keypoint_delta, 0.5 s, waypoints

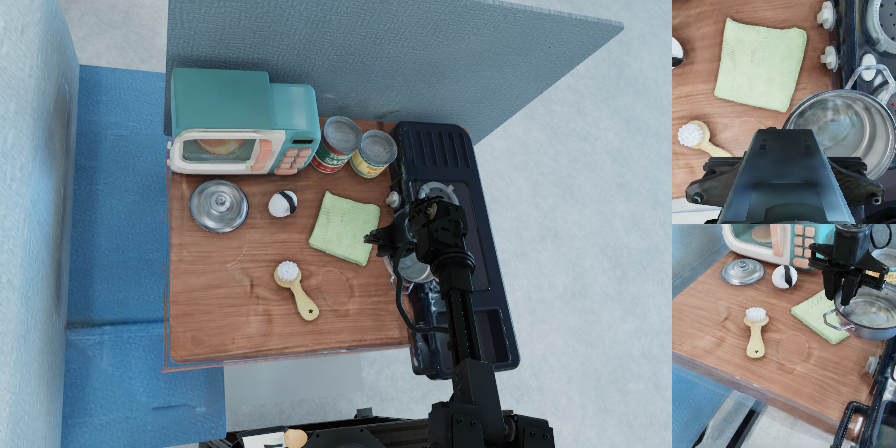R 309 644 207, 2 100 3, 100 -2 -3, 10. Camera 752, 31 89 33, 94 -33 0

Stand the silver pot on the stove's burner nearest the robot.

R562501503510500500490500499
